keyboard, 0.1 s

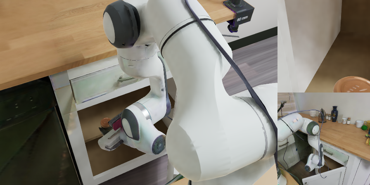R -134 967 716, -61 51 61, 71 0 71, 49. Camera 595, 0 73 68, 100 0 0

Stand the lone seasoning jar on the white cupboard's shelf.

> a5 f12 w16 e1 x11
